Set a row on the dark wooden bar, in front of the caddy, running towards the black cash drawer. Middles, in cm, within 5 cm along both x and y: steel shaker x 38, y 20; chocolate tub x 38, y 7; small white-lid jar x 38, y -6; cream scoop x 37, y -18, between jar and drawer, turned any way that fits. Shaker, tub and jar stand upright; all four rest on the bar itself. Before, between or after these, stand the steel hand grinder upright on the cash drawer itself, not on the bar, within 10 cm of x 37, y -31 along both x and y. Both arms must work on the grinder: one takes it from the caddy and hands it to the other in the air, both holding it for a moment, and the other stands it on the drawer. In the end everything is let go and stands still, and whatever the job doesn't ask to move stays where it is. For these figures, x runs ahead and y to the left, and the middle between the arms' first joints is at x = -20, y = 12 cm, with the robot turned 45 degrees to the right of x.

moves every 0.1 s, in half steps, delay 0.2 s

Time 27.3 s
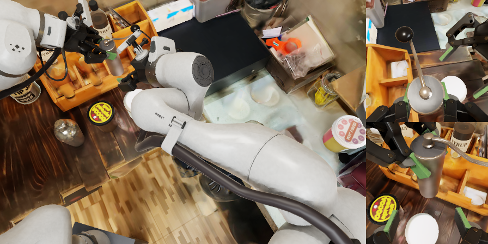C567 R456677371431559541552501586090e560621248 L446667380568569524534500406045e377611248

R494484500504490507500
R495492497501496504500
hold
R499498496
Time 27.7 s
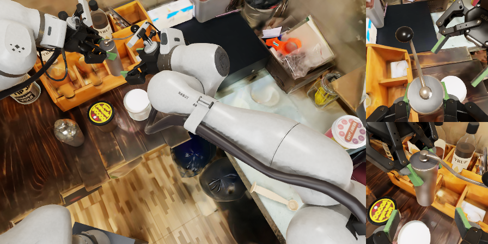C567 R456673373424554538545500590090e567625253 L446668380568569524534500406045e377611248

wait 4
R481510506501498502482
R465524515501500502482
R447534525500500500485
R446534530500502500495
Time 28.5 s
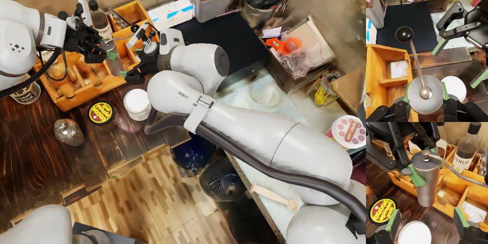C567 R454675373424553537544500590082e566626254 L446667380568569524534500406045e377611248

R448528529
R451532530
R460528525
R467520521
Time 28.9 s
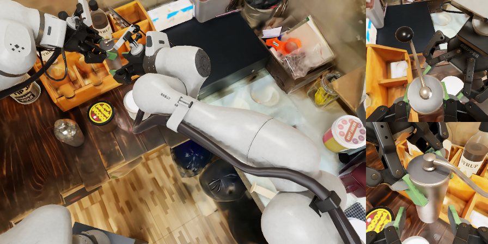C567 R444682377424553537544501590072e559634260 L446667380568569524534500406045e377611248

R487506511
R495502506
hold
hold
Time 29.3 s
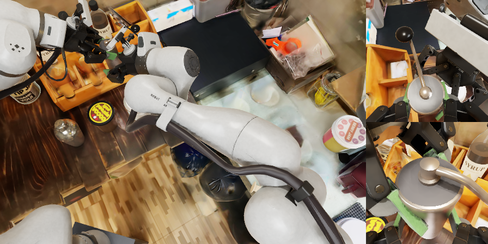C567 R439685380424553537544500590072e553639262 L446667380568569524534500406045e377611248

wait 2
R500500500500500500460
R498498501500500500460
R498498501500500500460 L500498500
R498498501500500500460
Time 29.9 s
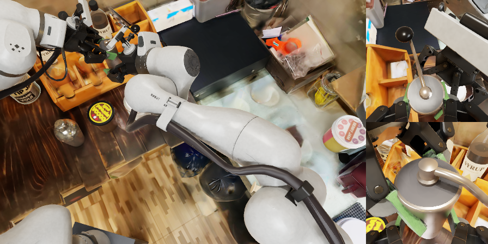C567 R439685381424553537544500590058e553639262 L446667380568569524534500406045e377611248

R500498500500498500460 L500496500
R497498499500498500460
R497498499500500500460 L500496500
R497500499500500500460
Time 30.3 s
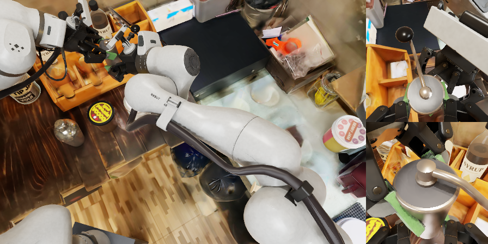C567 R439684381424553537544500590047e553639262 L446667380568569524534499406045e377611248

hold
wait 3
R499500498 L500496500502502499532
L499496498502502499532
R499500498 L481478491500500500532
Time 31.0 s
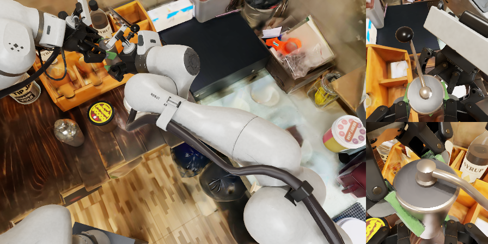C567 R439684381424553537544500590047e553639262 L446667380568569524534499406045e377611247

R503492503 L460466485498498501523
R533510511500498500490 L428444477499500503514
R564530516500494500490 L413436471498500501505
R599552521501490502490 L401438473
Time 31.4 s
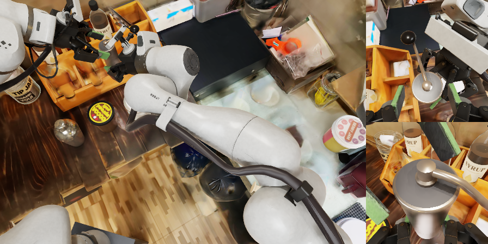C567 R439685381424553537544500590047e555640263 L441660378568569525533501406074e375612244

R610554522501488504490 L400442475
R608552523501490504490 L401446479
R607548525501492502490 L399446479
R607544527 L404450480
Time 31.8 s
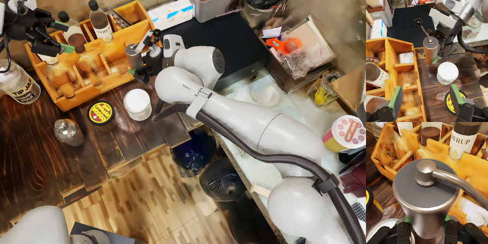C567 R462698386422554531537501593047e569644266 L418645373568569525534501406077e370614237

R610542530 L409452483
R612534536503508503490 L436466489
R611532540501512502490e542512495 L458480492
R611528540503516501490e536508493 L485498499
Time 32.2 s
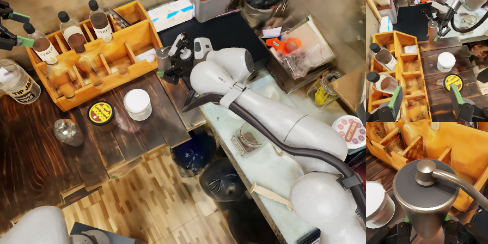C567 R486709392422554531538501593047e581650267 L399634369568569525534500406077e368616236

R612524542501516502490 L496504501
R587534535501514502490 L501506502
R558548526501508502490 L501506502
R519554513 L498506501
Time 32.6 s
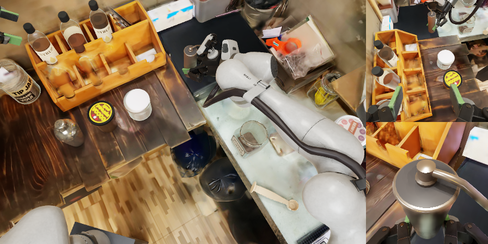C567 R506716399425554539547501588047e587653266 L397633369568569524533500406077e367616237

R505550509 L498506501
R499530504 L498506501
R502512506 L498506501
R503498503 L500506500
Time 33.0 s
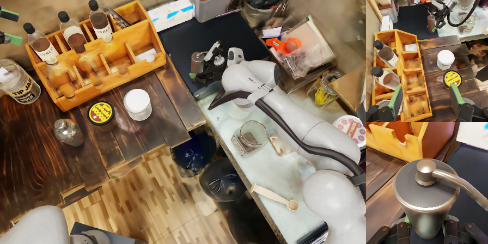C567 R510728401426554541549501587047e589659268 L397633369568569524533500406077e367616237

R503498501 L501504502
R503498503
R503498503
R503498503
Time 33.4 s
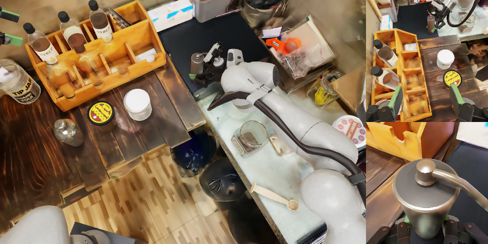C567 R511728401426553541549501587047e589660268 L397633369568569524533500406077e367616237

R503498503
R503498503
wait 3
R502496499502500499534
R503496497502500499534
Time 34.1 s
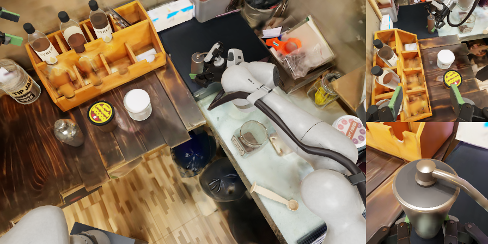C567 R511728402426553541549501587047e590660268 L397633369568569524533500406077e367616238

R524480484500500500534
R545468471498500501527
R572454444496498495517
R582452422494496489508
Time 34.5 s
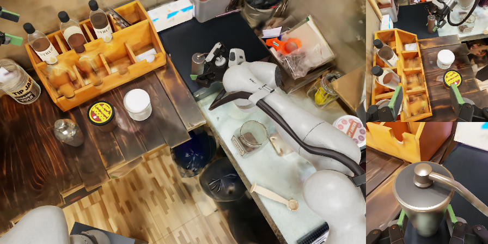C567 R515725401426553542550500587074e593655265 L397633369568569524534500406077e367616238

R567476401487494471500
R547500391482490457500
R533516393480490450500
R537514398480492452500
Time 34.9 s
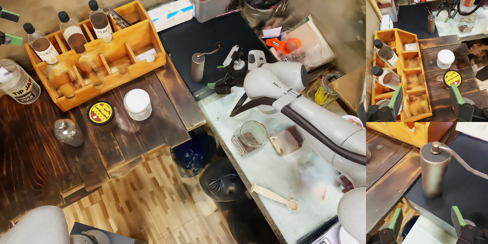C567 R529719385433565536545498589081e599640254 L397633369568569524534500406077e367616238

R549518396481492454500
R548516394481492454500
R549516388481492454500
R556516384481494454500
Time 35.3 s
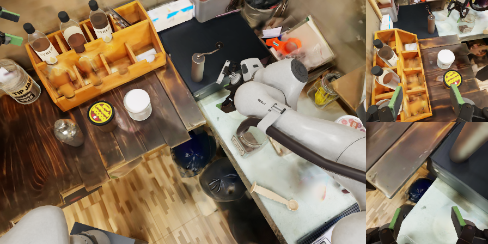C567 R538722361460590519536496593081e586619241 L397633369568569524534500406077e367616238

R562518384484496461500
R564520385488498468500
R567520387490500476500
R571518385491500480500
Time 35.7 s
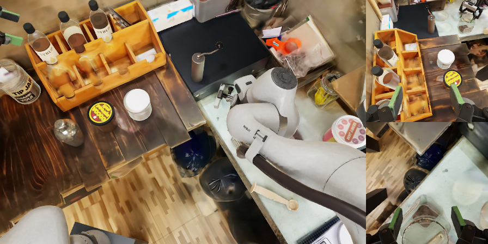C567 R549725338486599507531498595081e574608227 L397633369568569524534500406077e367616238

R567518388494502489500
R569520392498504494500
R573522393500506500500
R573522393501508502500
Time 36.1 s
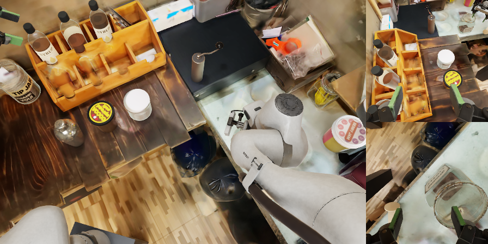C567 R563729315497600502531499595081e563602213 L397633369568569524534500406077e367616238

R576522396502510508500
R577522398505510509500
R572522404506510511500
R567520407506508511500e498498454
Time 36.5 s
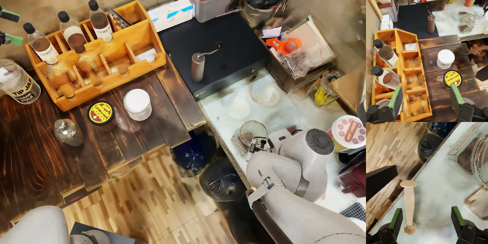C567 R579734294493600503537500593081e554600200 L397633369568569524534500406077e367616238

R548514432502506508500e506498467
R533510452502504506500
R511502482
R503500491
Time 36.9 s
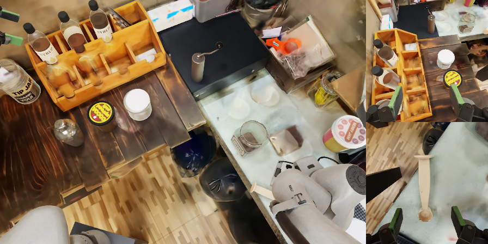C567 R589737280488599505541500591081e553600194 L397633369568569524534500406077e367616238

hold
hold
hold
hold
R496526499500502500475
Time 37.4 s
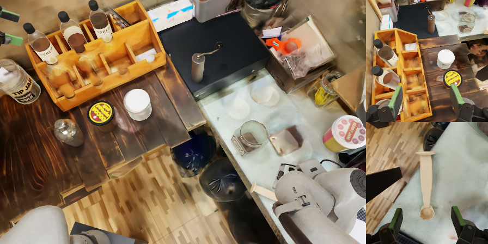C567 R590737279487599506541500591081e554600194 L397633369568569524534500406077e367616238

R492554502500502500475
R490586507500502500477
R488594510502502499488
R490578509
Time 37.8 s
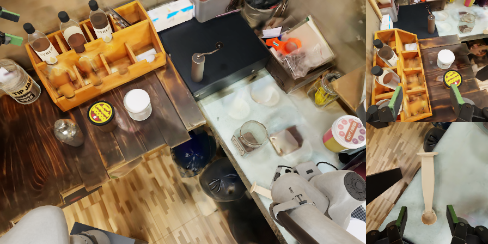C567 R588746278487599505542501591057e559600200 L397633369568569524534500406077e367616238

R492560507
R495544506
R496542508
R497526505
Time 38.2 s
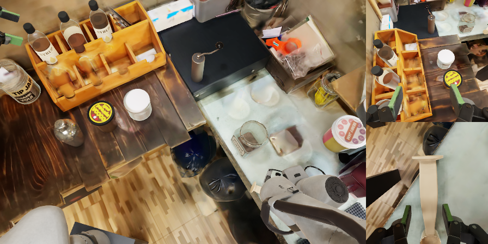C567 R587760279487599506543500590055e570602214 L397633369568569524534500406077e367616238

R499508504
R501496502
hold
hold
